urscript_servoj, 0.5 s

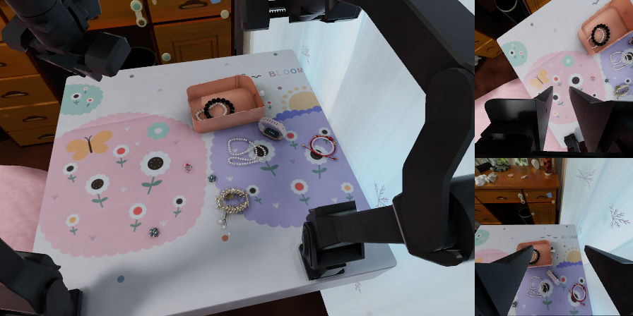R joints 0 71 73 -43 0 0, 358 -231 281, 75 0 -66, -1 -100 -1, 83. L joints -17 100 105 -83 0 13, 337 125 225, 20 -6 -98, -49 -87 -5, 26. Camera -112 -52 563, 55 -11 -83, -19 -98 0
servoj([-0.0059, 1.2464, 1.2795, -0.7555, -0.0043, 0.0040]) # right
rq_move(9) # right
servoj([-0.3027, 1.7450, 1.8261, -1.4430, -0.0021, 0.2190]) # left
rq_move(178) # left

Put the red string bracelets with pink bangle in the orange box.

servoj([-0.0112, 1.2552, 1.2723, -0.7549, -0.0020, 0.0210]) # right
servoj([-0.2831, 1.7326, 1.8433, -1.4769, -0.0003, 0.2290]) # left
rq_move(173) # left
